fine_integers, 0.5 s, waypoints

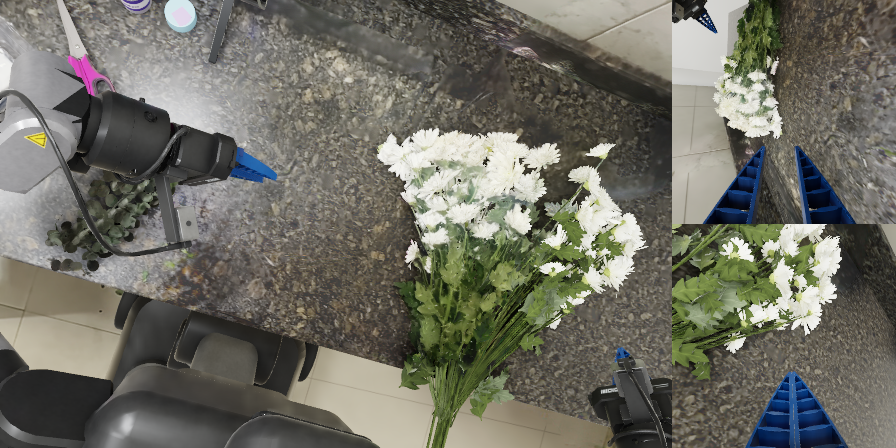R 278 -562 145, 63 -15 -77, 55 -62 56, 0. L 353 80 134, 7 -88 -47, -23 44 -87, 29. Camera 295 100 856, 4 -19 -98, 33 -92 20
27758,-56191,14546,23865,10733,7563,0,35283,7990,13382,3612,-26178,15828,2900

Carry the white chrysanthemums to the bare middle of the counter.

29658,-56865,10116,22099,13088,6432,0,35124,-4740,11658,-6439,-27596,15047,2820
